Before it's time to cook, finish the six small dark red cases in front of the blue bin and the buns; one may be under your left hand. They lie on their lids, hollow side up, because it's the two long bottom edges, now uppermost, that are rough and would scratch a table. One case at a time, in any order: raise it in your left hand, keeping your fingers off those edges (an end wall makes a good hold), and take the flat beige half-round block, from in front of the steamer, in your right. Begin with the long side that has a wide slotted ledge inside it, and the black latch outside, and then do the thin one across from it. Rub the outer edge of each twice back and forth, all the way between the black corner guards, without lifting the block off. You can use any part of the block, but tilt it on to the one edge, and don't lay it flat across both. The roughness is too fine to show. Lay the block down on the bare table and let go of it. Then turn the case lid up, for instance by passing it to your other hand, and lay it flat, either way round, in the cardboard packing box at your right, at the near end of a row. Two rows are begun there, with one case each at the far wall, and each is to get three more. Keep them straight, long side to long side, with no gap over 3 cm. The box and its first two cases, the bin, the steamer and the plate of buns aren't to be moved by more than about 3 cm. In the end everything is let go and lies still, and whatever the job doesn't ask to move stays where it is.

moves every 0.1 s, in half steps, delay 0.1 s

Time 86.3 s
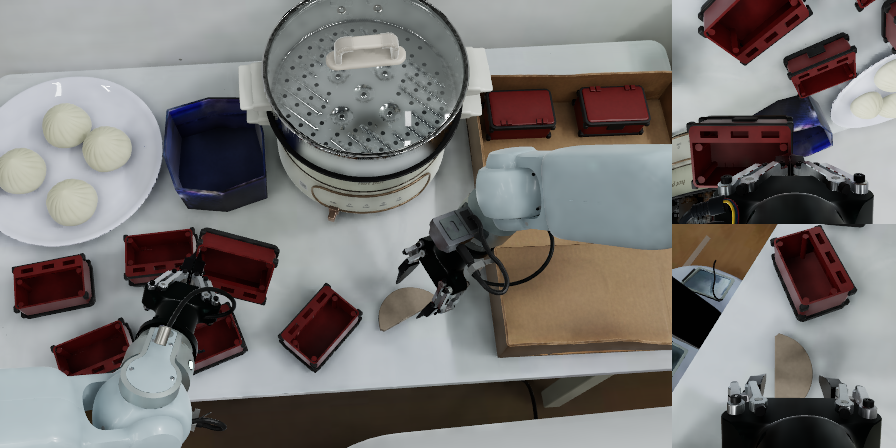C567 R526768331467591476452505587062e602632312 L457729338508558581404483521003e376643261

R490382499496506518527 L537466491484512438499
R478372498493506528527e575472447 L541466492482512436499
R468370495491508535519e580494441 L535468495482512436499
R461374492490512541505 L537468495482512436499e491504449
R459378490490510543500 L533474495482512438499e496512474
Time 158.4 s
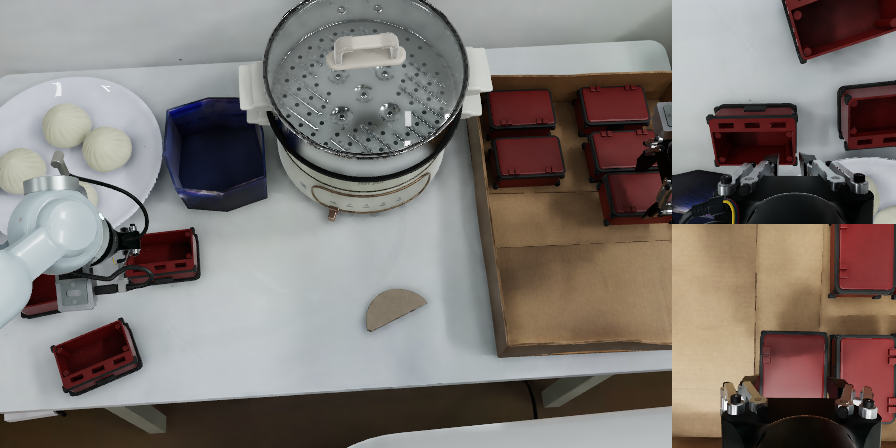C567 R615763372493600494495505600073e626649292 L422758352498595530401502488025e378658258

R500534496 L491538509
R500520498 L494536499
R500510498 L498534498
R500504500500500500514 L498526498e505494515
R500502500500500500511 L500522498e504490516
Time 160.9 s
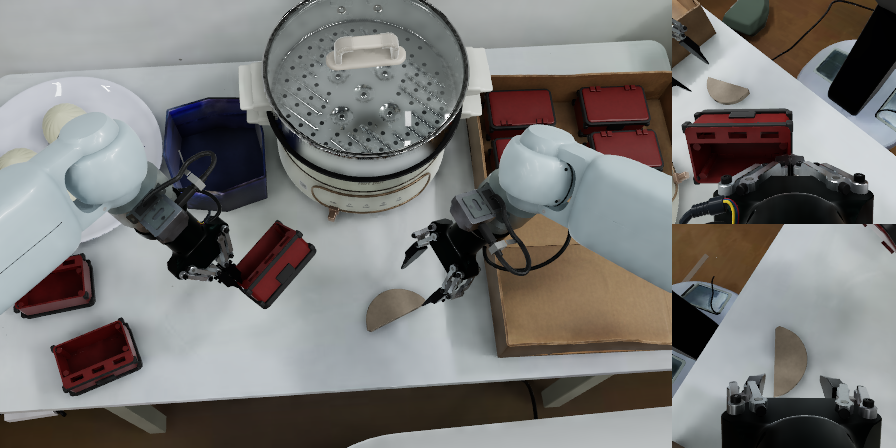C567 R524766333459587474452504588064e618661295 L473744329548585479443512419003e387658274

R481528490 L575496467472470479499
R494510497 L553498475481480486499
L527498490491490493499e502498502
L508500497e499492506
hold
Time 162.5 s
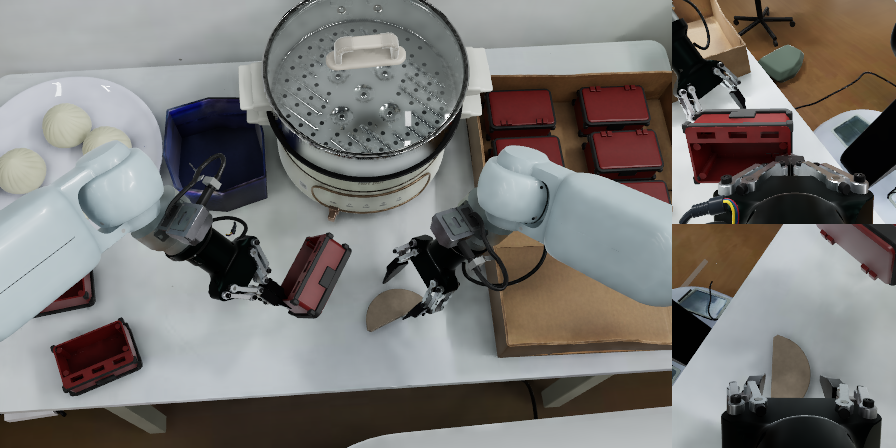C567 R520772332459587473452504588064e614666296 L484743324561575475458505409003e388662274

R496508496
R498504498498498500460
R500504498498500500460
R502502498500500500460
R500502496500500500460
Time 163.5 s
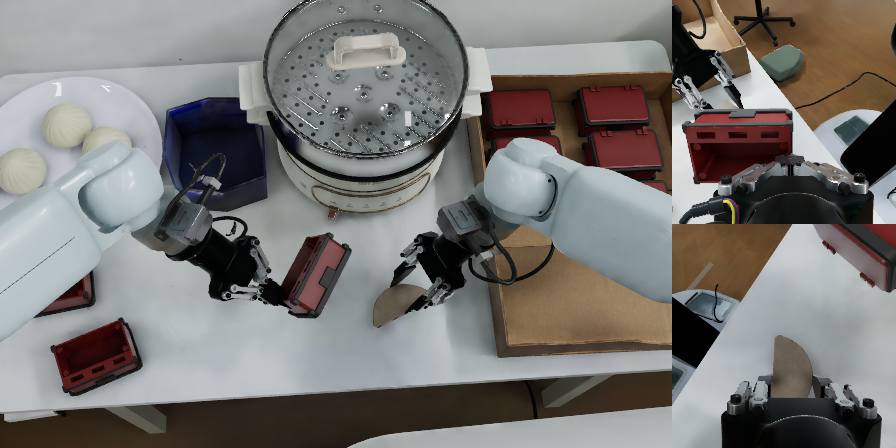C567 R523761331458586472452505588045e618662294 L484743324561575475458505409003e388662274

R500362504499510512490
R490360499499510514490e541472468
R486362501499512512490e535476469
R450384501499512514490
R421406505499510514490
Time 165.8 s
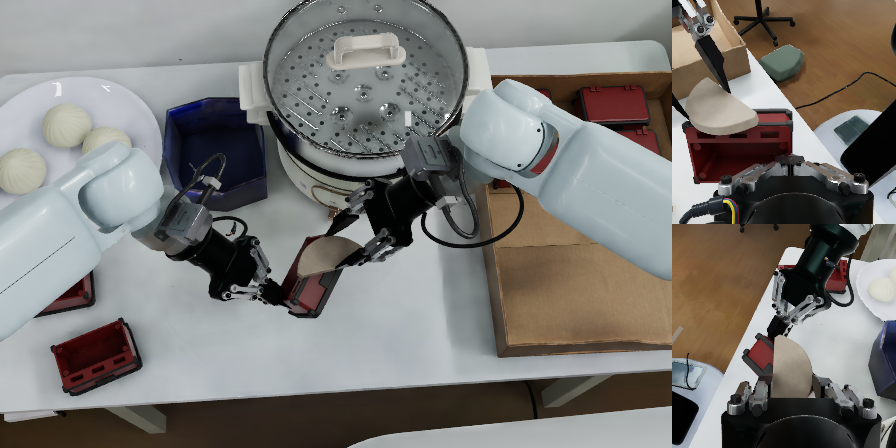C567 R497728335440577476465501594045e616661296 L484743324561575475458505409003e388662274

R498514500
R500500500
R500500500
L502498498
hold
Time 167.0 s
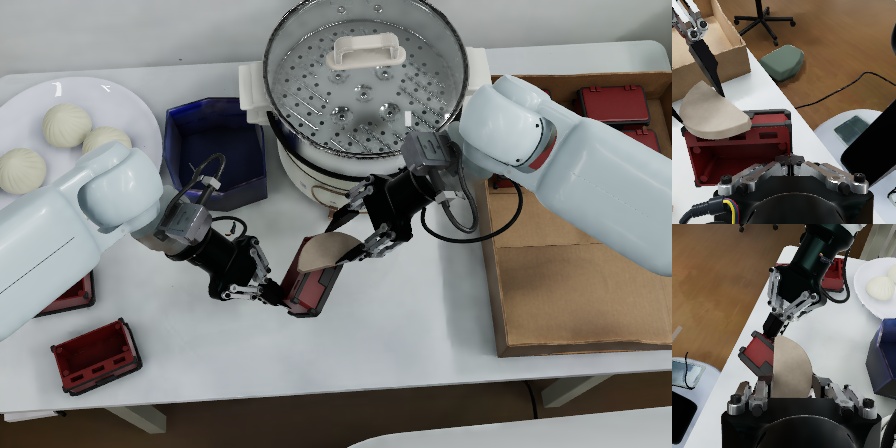C567 R496728336440577477465501594045e616662297 L484743323561575475458505409003e388662274

R474504431
R475504429 L499498506
R477504429 L499498506e499488506
R477504429 L499498506e499486506
R480506438 L498498504
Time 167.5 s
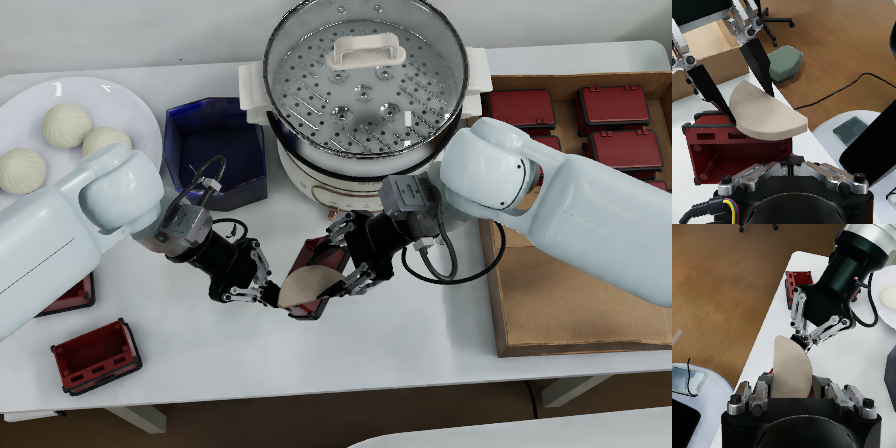C567 R490728322440577478466500594045e617663294 L484743323561575475458504409003e388661274

R481506444
R486504455
R488504459
R498504482
R506504501
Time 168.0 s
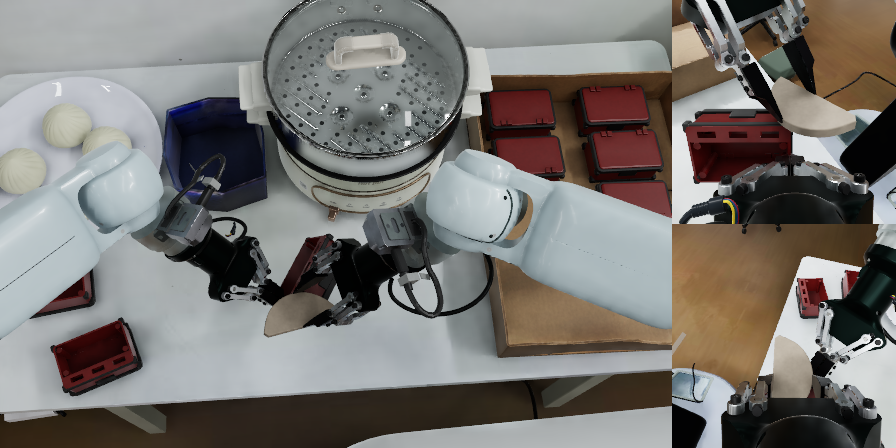C567 R487728315440577478465500594045e618665294 L484743323561575475458504409003e388660274

R516504526
R524506544
R532506563 L498502496
R535506574e501480510 L499504494
R535506576 L501502494
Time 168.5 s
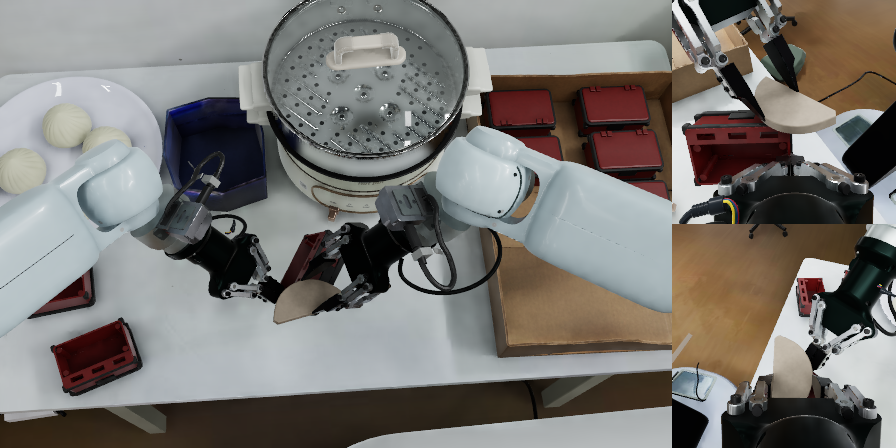C567 R490728322440576474463502593045e617664295 L484743324561575476459505409003e388660274

R533506571 L501502494
R528504563 L501502494
R527504557 L501502494e500490504
R522504544 L501502494e500490504
R517504534
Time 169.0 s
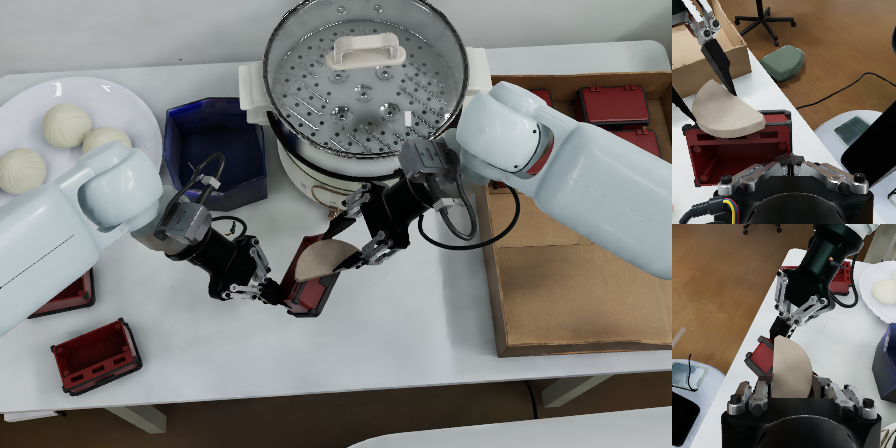C567 R497729336440576475464502593045e616661297 L484743324561575476458505409003e388659275

R503502508
R497502492
R487502469
R479502448
R474502433
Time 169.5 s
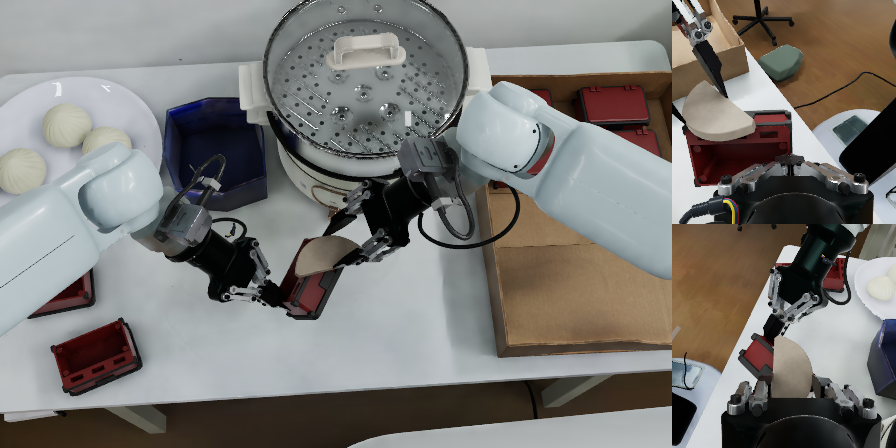C567 R495728333440577478466501594045e616661297 L484744323561575475458504410003e388659275

R475504429 L501498506
R477504429 L499498506
R478504432 L500498504
R480504438
R483504444
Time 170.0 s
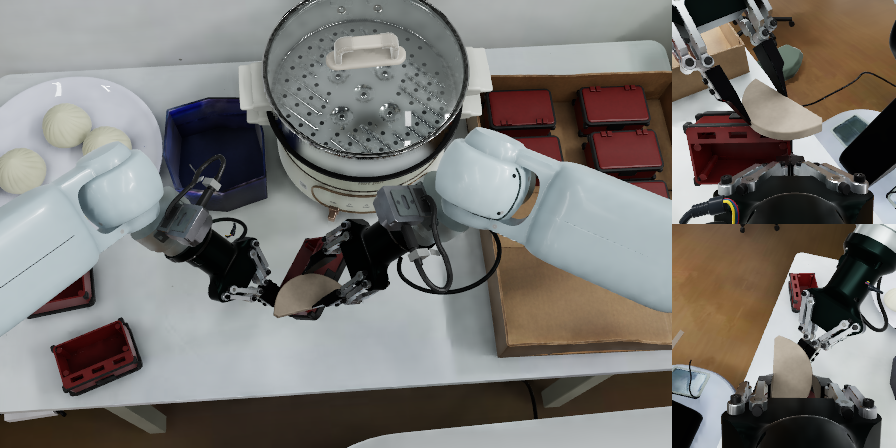C567 R489729320440577478466500594045e618663295 L484743323561575475458504409003e388659275

R486504455
R489504463
R499504486
R506504503
R515504528
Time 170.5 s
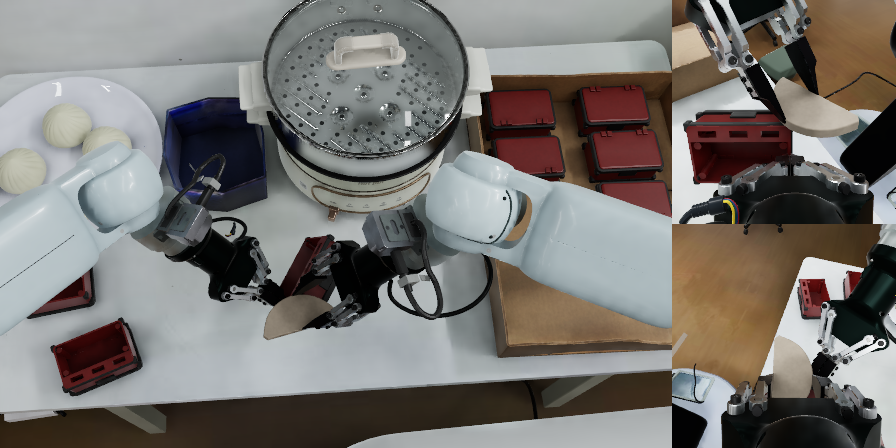C567 R487729315440576477464501593045e618664294 L484743323561575476458505409003e388659275

R524506546
R532506565
R535506572 L501502494
R535506576 L501502492
R533504573 L501502494
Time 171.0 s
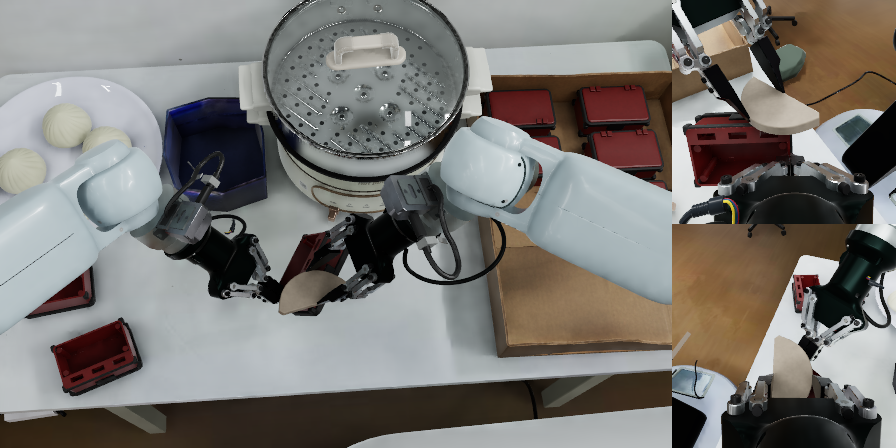C567 R492729325440576474463502593045e617662296 L484743324561575476459505409003e388659275

R530504565 L501502494
R527504559 L500502496
R520504546
R517502538
R516484522506506503490 L496504502506504505498e500488504
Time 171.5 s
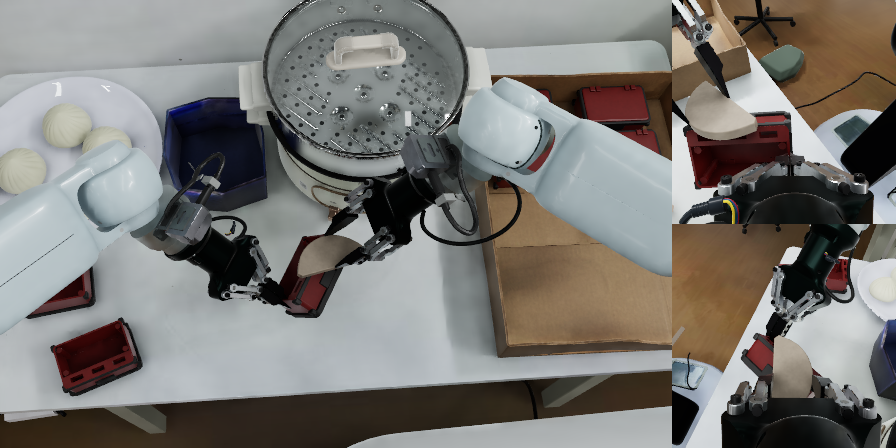C567 R497729336440576475464502593045e616661297 L484743324561575476458505409003e388658275

R517468512510510505490 L490506503509506507498e498484504
R507468509513528495490 L475506512524516518499
R491478509515546487490 L460510516538524528499
R478478500513556489490 L458500518545530530499
R476480496507560491490 L454500518549532533499
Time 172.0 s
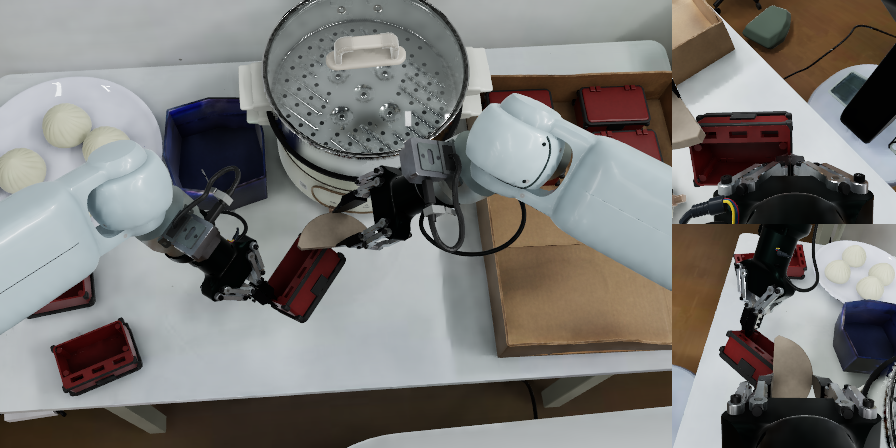C567 R497724343441581501491493599045e620657294 L479745326546587484444515419003e387653275

R481480490503560494490 L456496520549534533499
R505478509501570490490e472334560 L460492520549534533499
R514482505497572490490e466394545 L462490523549534535499e487488487
R513488491491570491490e460446538 L464488519549534535499e489494485
R502500478486558495490e459478534 L468486517547532533499
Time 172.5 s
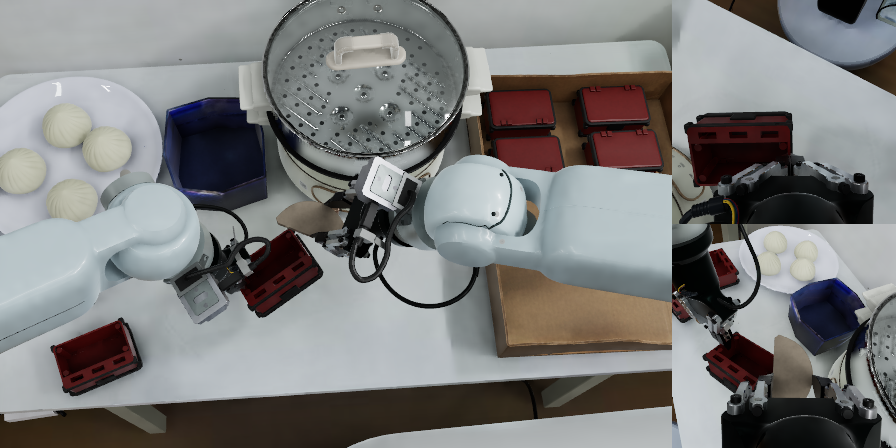C567 R493720346452582530545494589045e617639302 L466743333513597522414522454003e383647273

R487508469484544500490 L466484515547534533499
R473516471485526505490 L468480517547534533499
R466520479485520507490e457490528 L470480515545534532499
R467520489485518507490e459482526 L475478514545534532499
R470512499489514505490 L475476512547532533499
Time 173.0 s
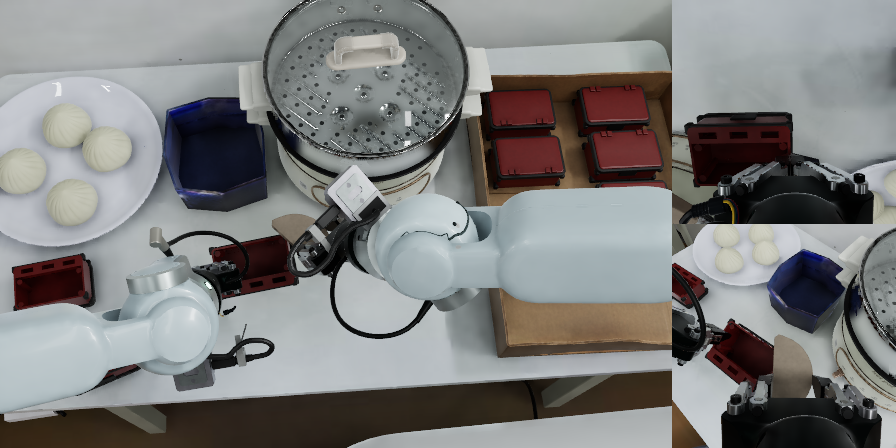C567 R488723342458585531567506574045e609638308 L460737338499582558401508488003e381645270

R472506503489512509490 L477476506547532533499e488516477
R474504502487512513490 L478480502545532534499e489522473
R480500504487512515490e498496502 L480486498539530532499
R482496502487510515490e502494498 L482488496537528530499
R484510500493504509490 L484496497524516520499
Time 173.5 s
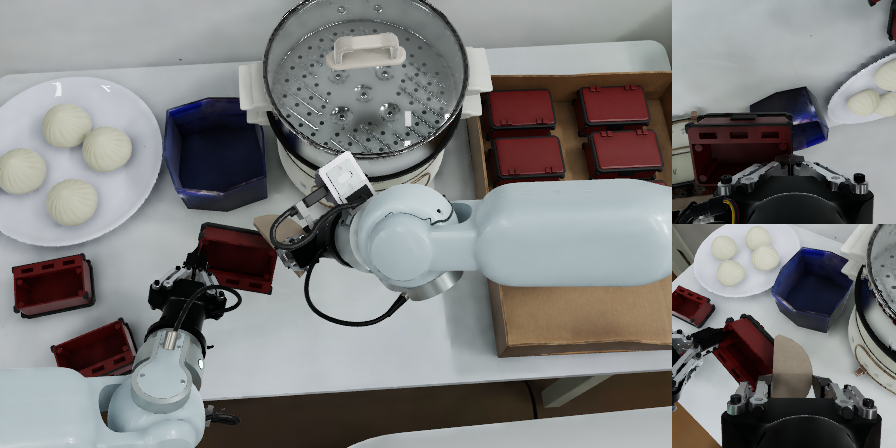C567 R482724342452584525573522564045e604638310 L456727341503545589405474516003e379648265

R480522498499504506490 L486508495509506509499
R487522493 L496500502504504502499
R495512491 L496502502
L496500504
L498500504
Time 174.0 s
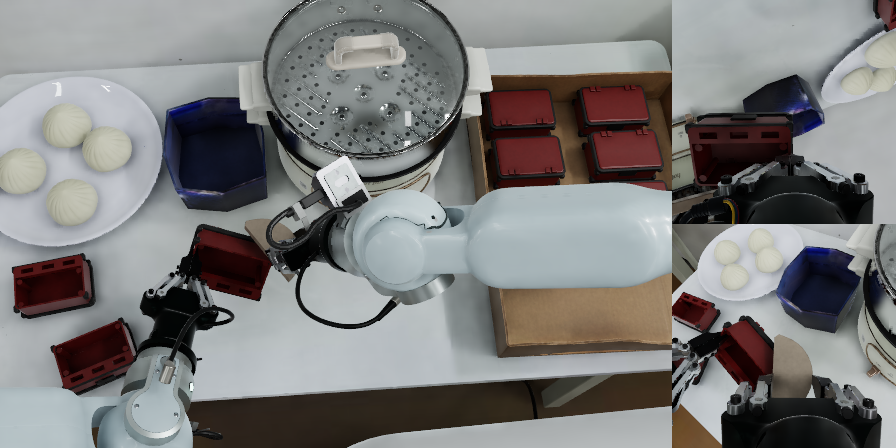C567 R479727342450583526574525563045e603640311 L455729339504543590406470518003e378648264

L498500504
hold
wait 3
R500504498
R499508494
R497510492
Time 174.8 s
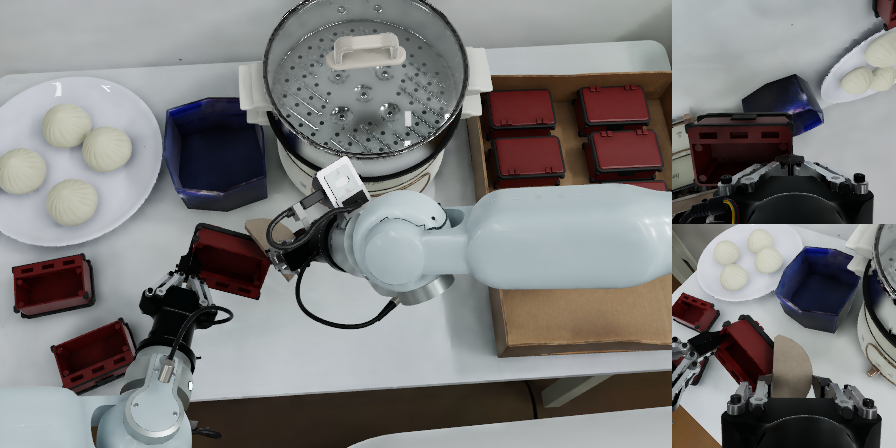C567 R479728342450583526574525562045e603640311 L454729340504542591406470518003e378648263

R495510491
R495508491
R495510493
R494510495
R500500500
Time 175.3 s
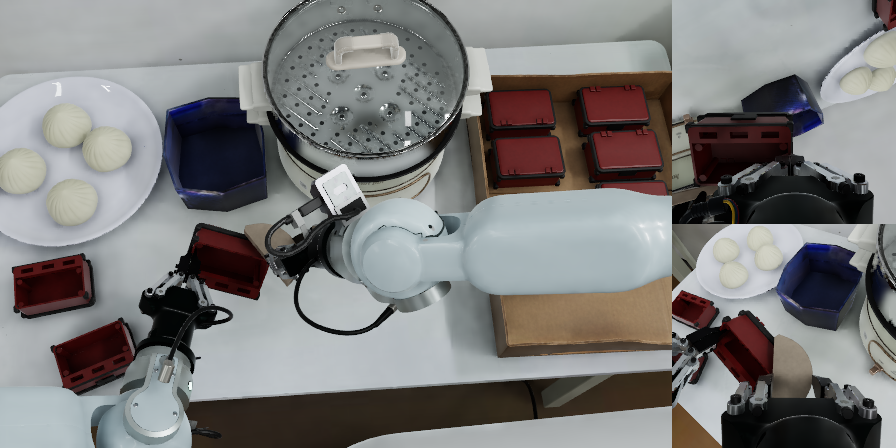C567 R478730341450583527574525563045e603641311 L454729340503542591406469518003e378648263

R500500500
hold
hold
R515506495
R529512493
R515508493
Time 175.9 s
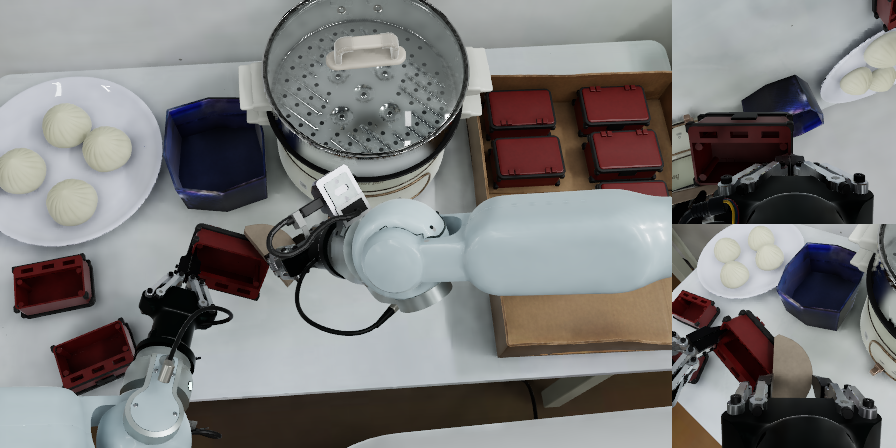C567 R479730341450582526574525563045e602641311 L454729340504542590406470518003e378648263

R492502497 L496498502
R464492501 L496498502
R445484503
R433476504 L504500500
R429474505e444510523 L504500500
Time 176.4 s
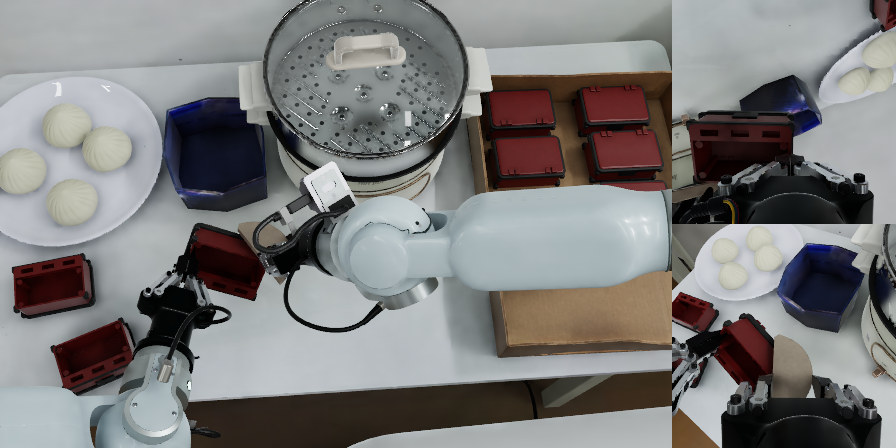C567 R474729342451583527575524562045e597642314 L453729340503542591406469517003e378648263

R427472503e444512521 L504500498
R430476499
R440480496
R446482497
R456484496
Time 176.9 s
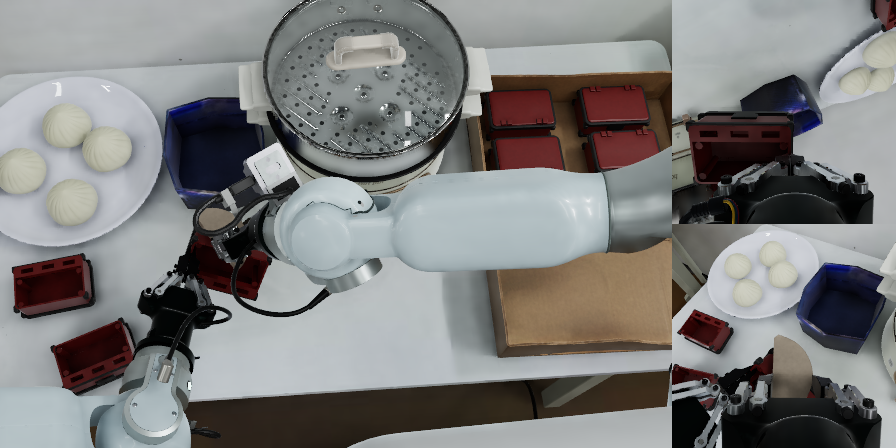C567 R461724344451583527575524562045e587643317 L454729340503542591406469518003e378648263

R462486496
R487496493
R505502488 L504498500
R530510485 L506500501
R546518482
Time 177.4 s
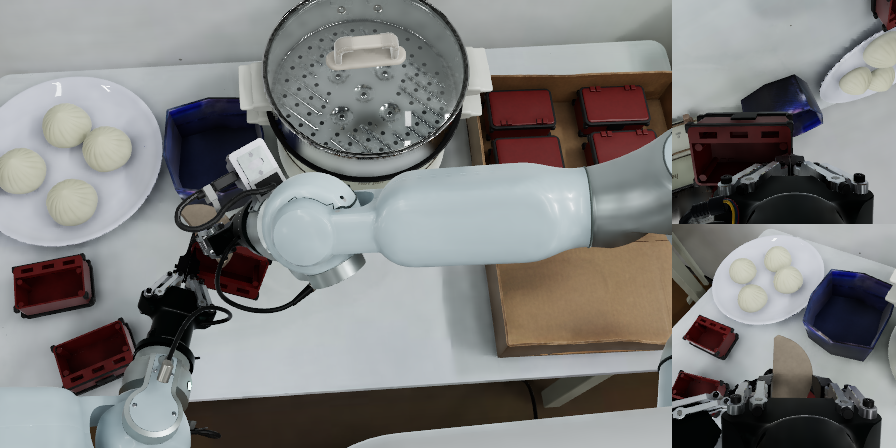C567 R459723345450582527574524563045e586643318 L455729340504542590406470519003e378648263

R560526482 L494500501
R568530482 L492500501
R568530482 L494500501
R568530484 L496500502
R560526486
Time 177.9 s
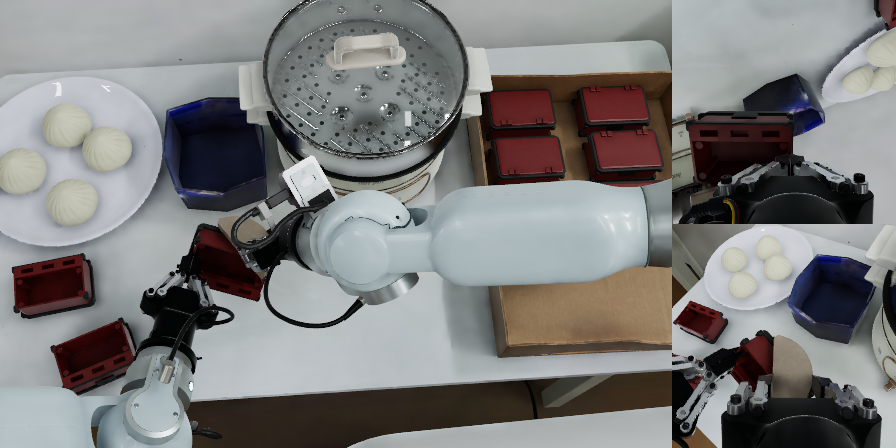C567 R472727342450582527574525563045e597643314 L455728340504542591406470518003e378648264

R554524485
R539518488
R531516489
R509506493
R490500495
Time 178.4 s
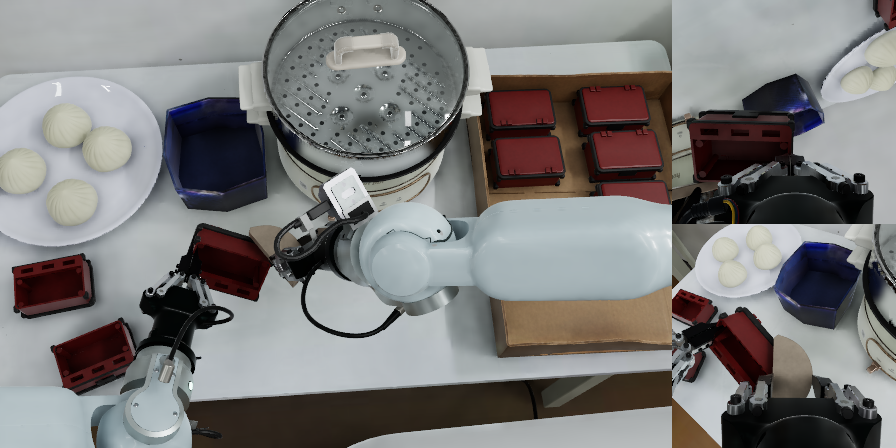C567 R480731341450582527574525563045e604643310 L454729340504542591406470518003e378648263

R462488498
R443480503
R429472503 L508500499
R429472505 L506500499
R429472503e444508521 L506500497
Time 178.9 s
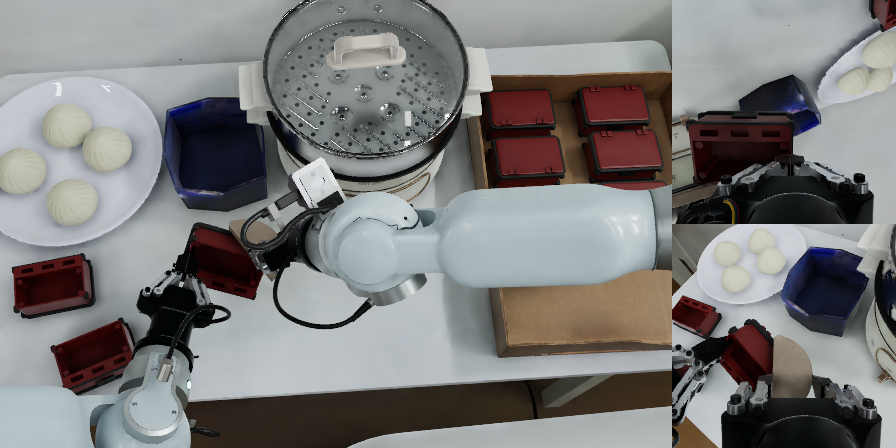C567 R470728343451583527575524562045e595644314 L453729340503542591406469517003e378648263

R432474502e444508519 L506500499
R440480498
R448484499
R456484498
R464486497
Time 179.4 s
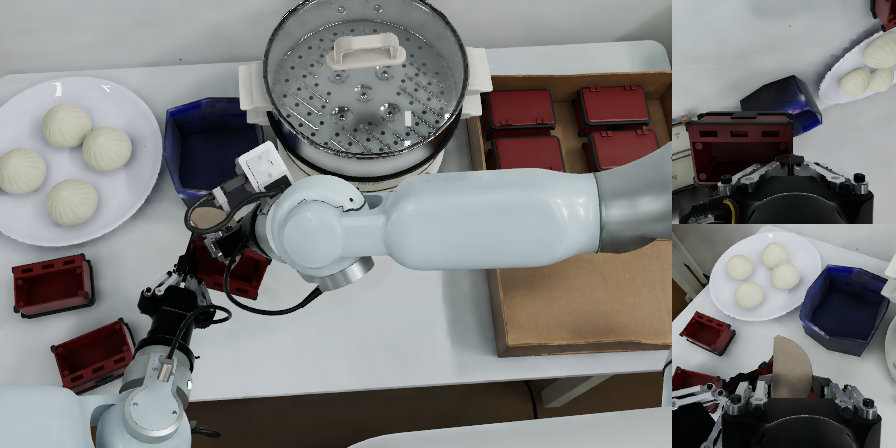C567 R460724345451583527575524562045e586644318 L454729340503542591406469518003e378648263

R487494491
R503502488 L504498498
R526510484 L504498498
R544518482
R560526482 L496500502
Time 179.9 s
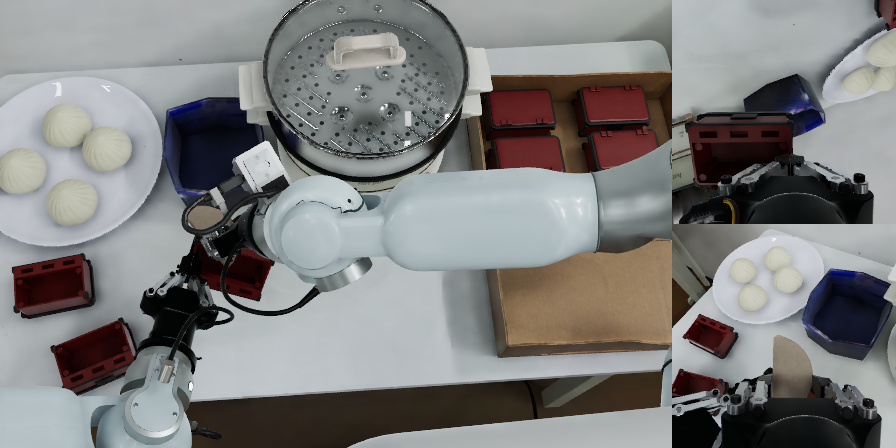C567 R460724344450582527574524563045e587644317 L455729340505542590406470519003e378648263

R568530482 L492500503
R570530482 L494500501
R568530482 L494500501
R560528484 L496500502
R554524485
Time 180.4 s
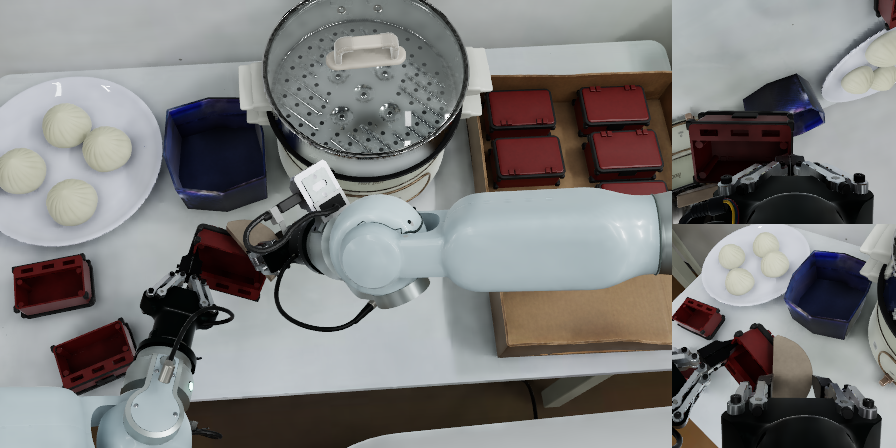C567 R476729341450582527574524563045e600645312 L454729340504542591406470518003e378648263

R539518488
R531514489
R531496495
R532478497
R558468497502482498490
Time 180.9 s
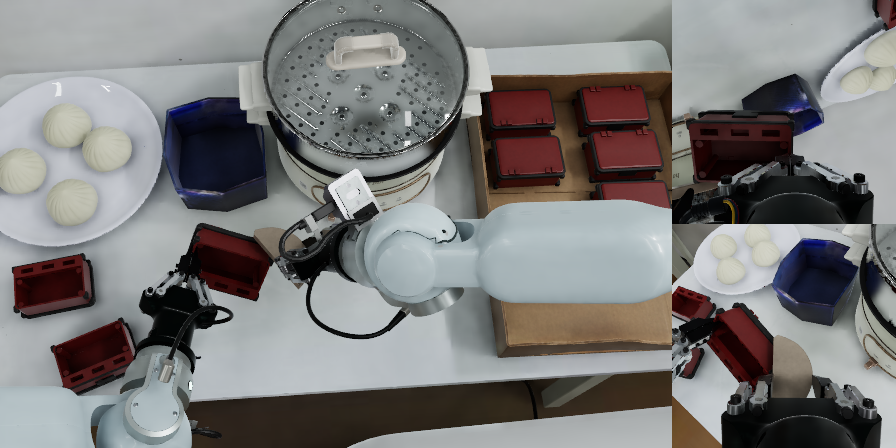C567 R484730340451583526574525563045e610643306 L454728340504542591406470518003e378648263

R585464498508464499490 L500504498
R614490503510454497490 L500504496
R617514499510446497490 L500502496
R602546502511442495490e544456460 L500502496
R584564506511442493490e509460493 L502502496
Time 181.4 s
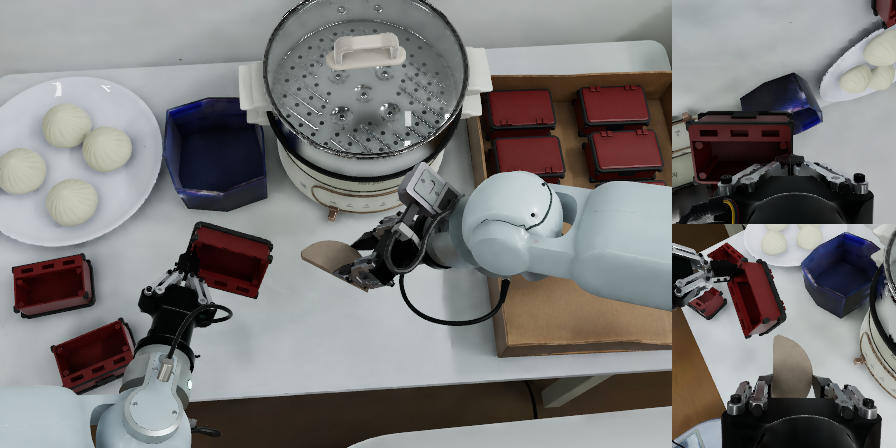C567 R504730334443582506535518592045e624636296 L454728340503542591406470518003e378648263

R562580506511440491490
R544590506511438493490
R536598501509436493490
R534602497509436493490
R528600497509438495490
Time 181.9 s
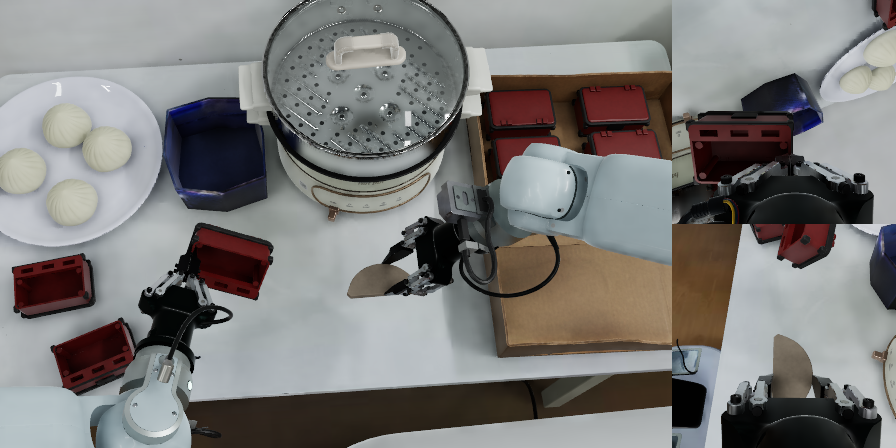C567 R516750333449584485485508599045e619634300 L454728340504542591406470518003e378648263

R527600494507442495490e440552541
R515584495505464494490e455552526
R498564496502484498490
R490542497500492500490
R492534499
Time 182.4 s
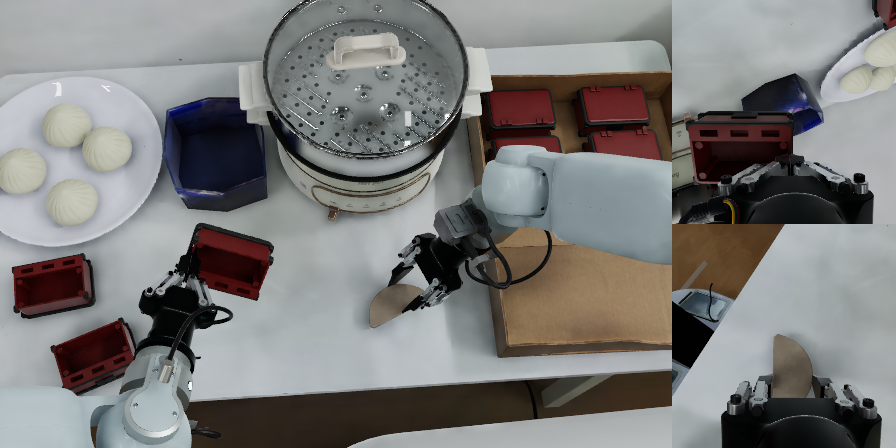C567 R521770332459587473453505588045e608643308 L454728340504542591406470518003e378648263

R494518497
R496506496
R496502498
R496502498
R498502498
R498502498
R496502498
R498500498
R498500498500500500519
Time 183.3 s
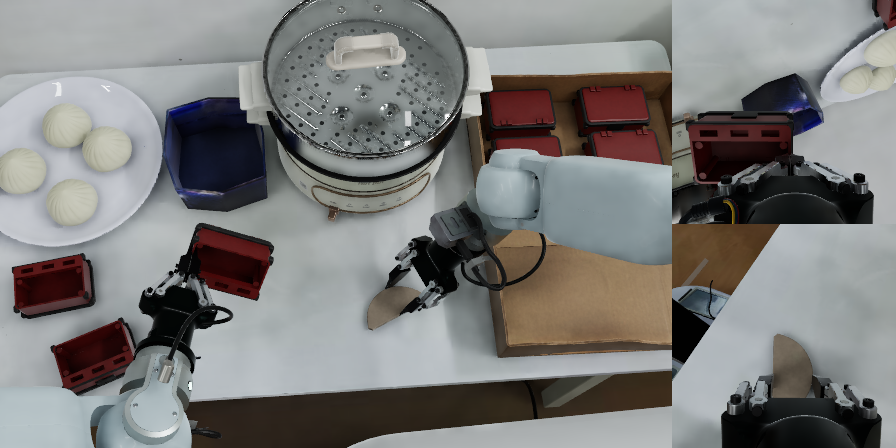C567 R521773332459587473452505588045e605645309 L454728340504542591406470518003e378648263

R498500498500500500519
R500482498500500500517 L508498499497502490499
R504462498500500500505 L516494496494504479499
R508426505499502506500 L525480494488508461499
R507400507499504510500 L537474491483512446499
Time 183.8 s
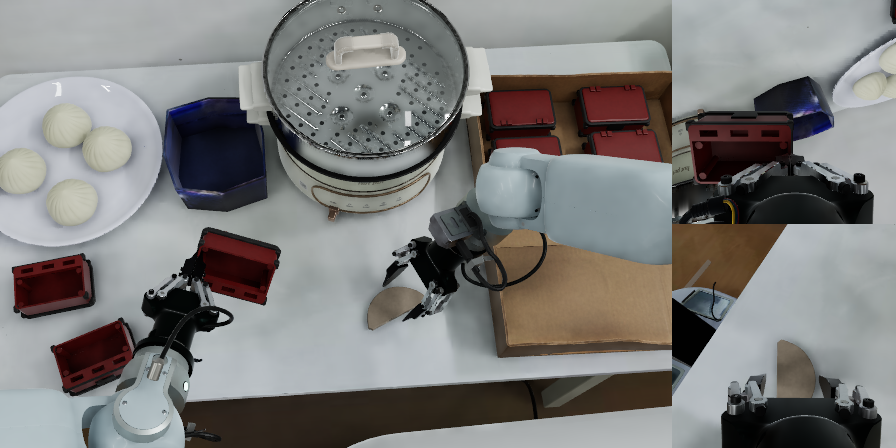C567 R521768330459587472452506587062e608643308 L457729338512546588404482522003e376646259

R495378506496504524528 L539462496484512440499
R486368503491506535528e569486448 L541464494482514436499e474482413
R482370500488508545520e568508444 L539464496482514436499e483492428
R474374496485510551505 L533470495482512436499
R473382491483510553500 L537472493480514436499
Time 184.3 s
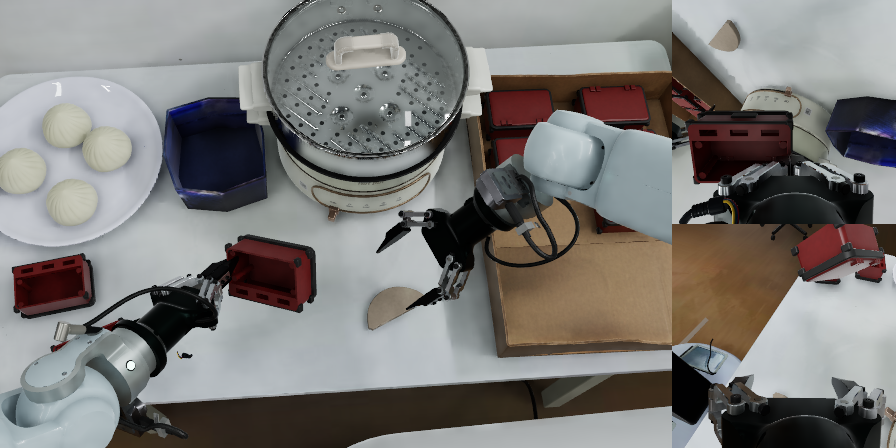C567 R515734328432565466454499589089e621640298 L471721333555542572419548534003e369641242

R471380491483510555500 L533476495480514438499
R471384491483510555500e530536461 L533478495480514438499
R469386491483510553500e525544464 L537480491478516438499
R455398486483510549500 L539482490478516438499
R442408478486508545500 L539484490478514438499e522556546
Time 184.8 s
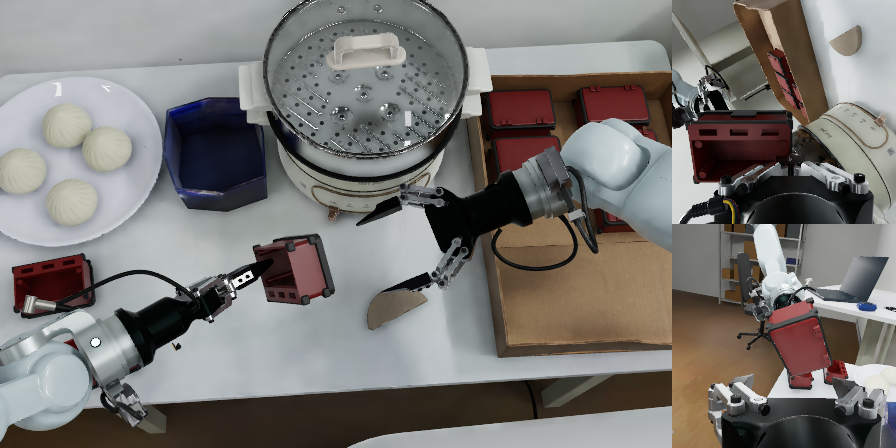C567 R506706326410525465462493592089e627646291 L481715331581516557462588529003e371645245

R436448474491502529500 L539488490479514442499e526566545
R436482476497500514500e484538504 L537488491479514444499
R448496481e488534503 L527492494486510458499
R461496484 L516498496490506473499
R479498492 L506500501495502487499
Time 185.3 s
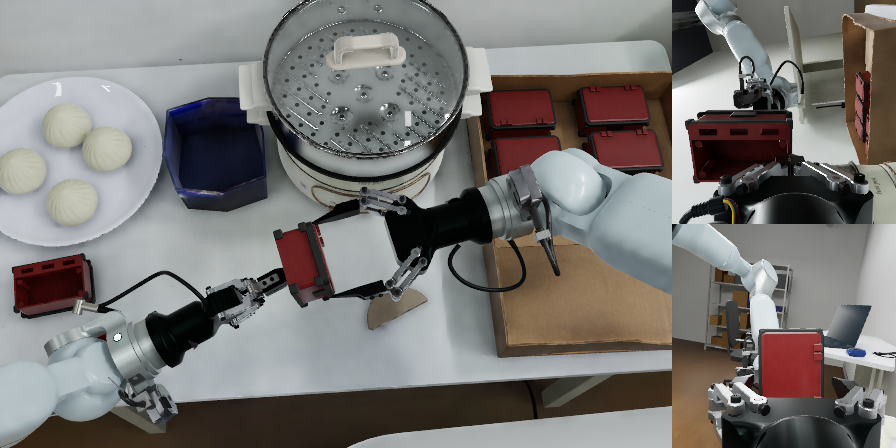C567 R493697321406507467466491594089e625654291 L491711328587484547510598515003e377658256

R490496495
R496498500500500500460 L496498504
R498498500500500500460e501514492 L498498504
R498496500500500500460e503514492 L498498504
R500496500500500500460
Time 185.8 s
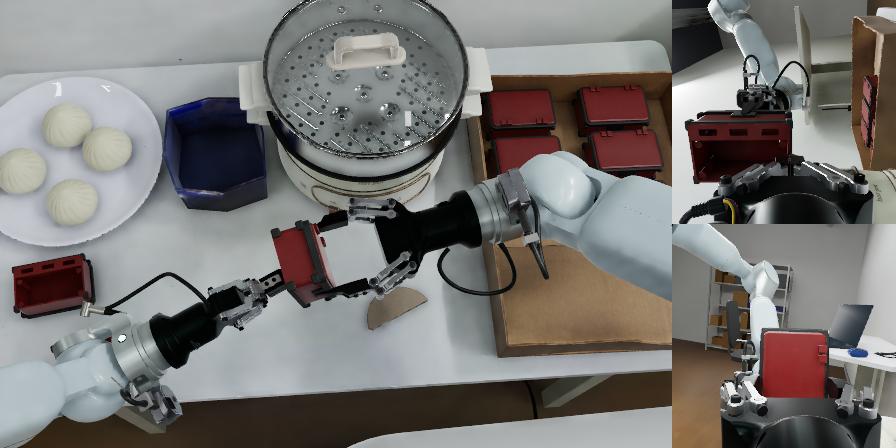C567 R491697321406507466466492594073e624655291 L491712328587482547513598513003e378659257

R502496500500500500460
R502496500500500500460
hold
hold
hold
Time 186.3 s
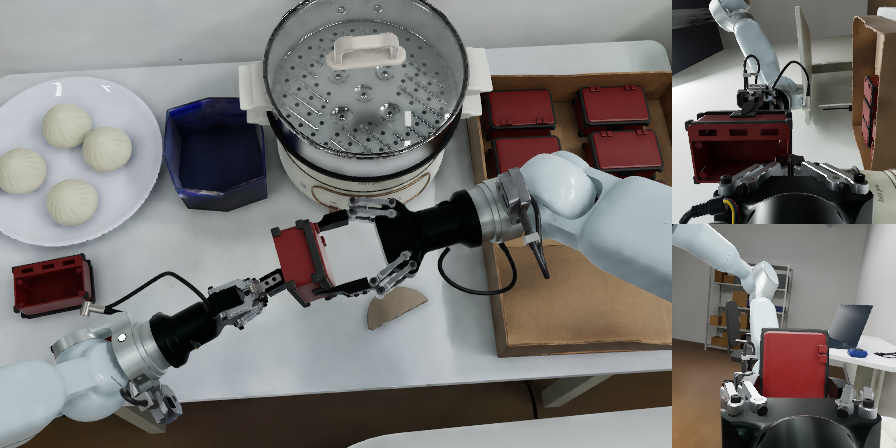C567 R491697321406507466466492594073e624656291 L491711328587482546513598514003e378659257

hold
hold
L498502500500500500524
L498502500500500500524
L478504494500500500519
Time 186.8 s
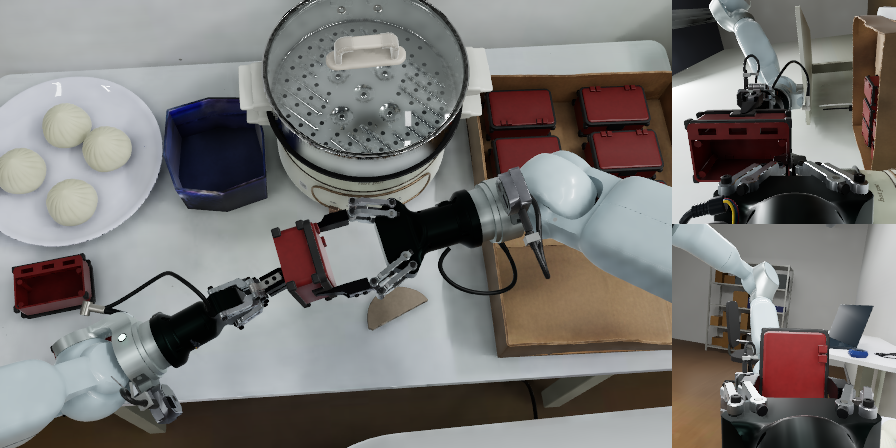C567 R491696320406507466466492594073e625656291 L491711328587482546513598514014e377659256

L459506486500500500505
R517498508 L421526481495498514500
R537496512 L398538474490496525500
R571506531505502486490e529490469 L382548477482494544500
R597516541509502473490e538476461 L384554477476492558500
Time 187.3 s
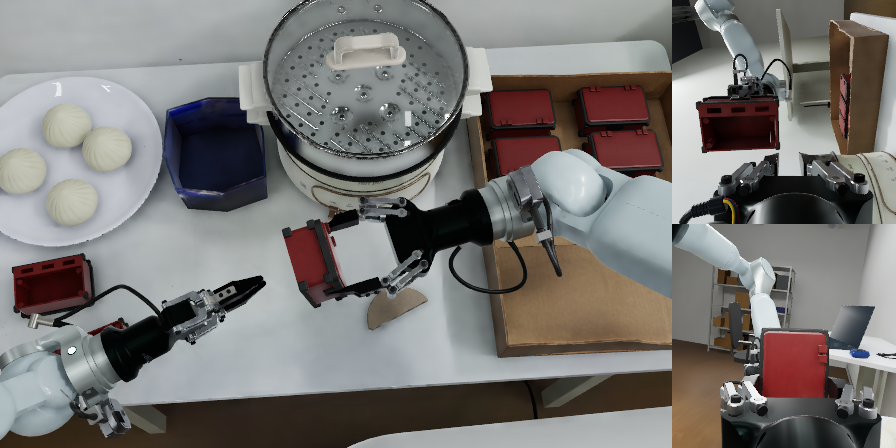C567 R497697321407511465464492593073e627653288 L471720322588503548494600505025e372650242

R615524555514506457490 L383548481476492562500e476428373
R621534558517506445490 L390546478476492562500
R623528558520504442490 L389544482478492564500
R619532555520502442490 L391546480476494562500
R617532555520502442490 L393544484476494562500
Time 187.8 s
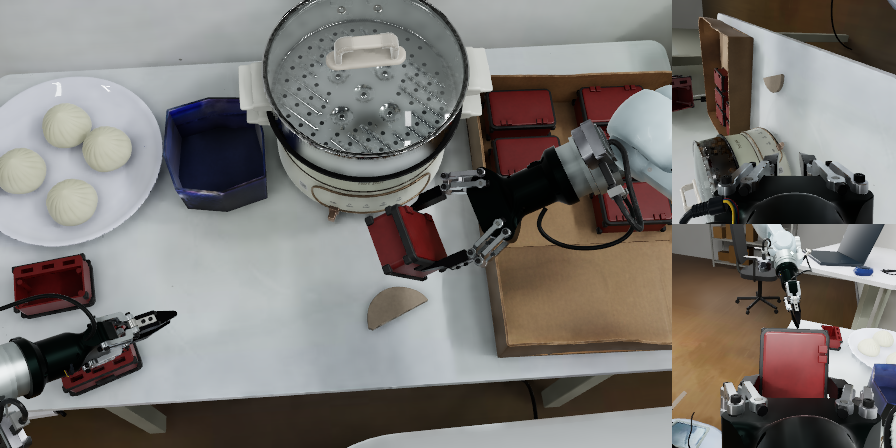C567 R524708332420552470464497593073e634644282 L443734317568557547444581482025e368636220

R615534555520504440490e509474493 L391546484476492564500
R613540555518506441490e502482498 L395546482478494562500
R604542552515506445490 L395548480476494562500
R600556550513508449490 L401548483476494558500
R592566551510510453490 L411544486479496554500
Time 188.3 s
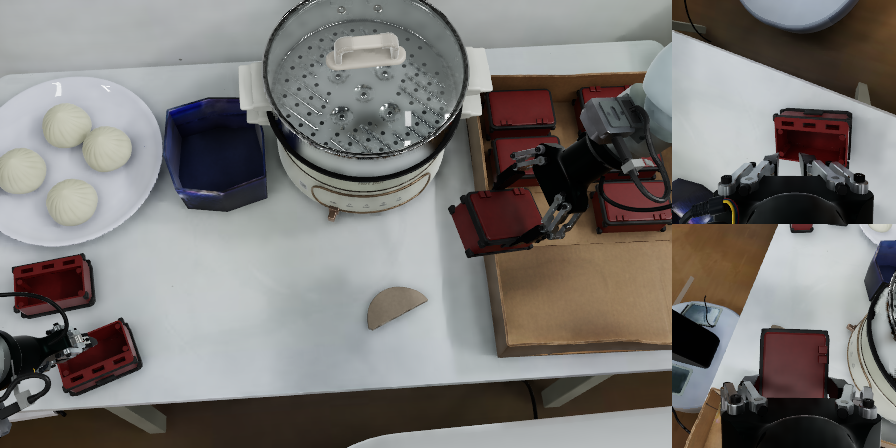C567 R556723346461591484469503595073e635638282 L411749311513595529411524462025e368636219

R586582548508516457490 L435534488484496541500
R576590549506520460490 L457526490487498527500
R559596540503522470490 L479516492493500513500
R545598534502522478490 L494508497e500510502
R530578521499518486490 L498502498e501508494
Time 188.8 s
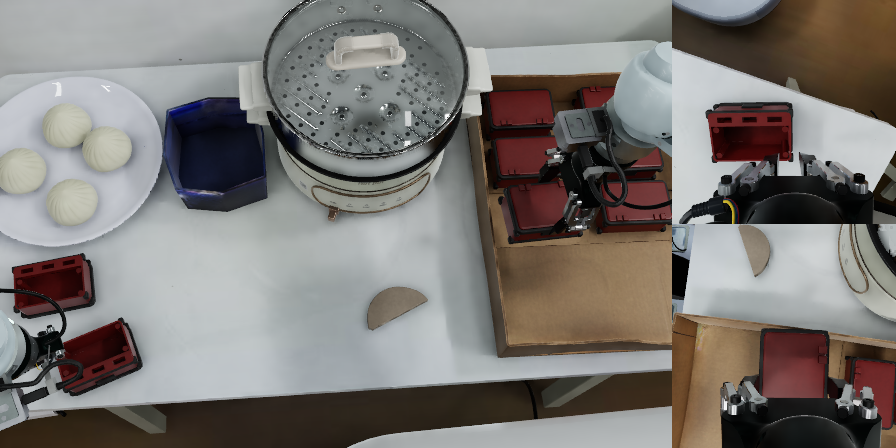C567 R574746358489599494489504599073e631640287 L402754309492597521408501460025e368639228

R519558512499512490490
R507530507498506496490 L498502496
R502512502 L498502496
hold
hold
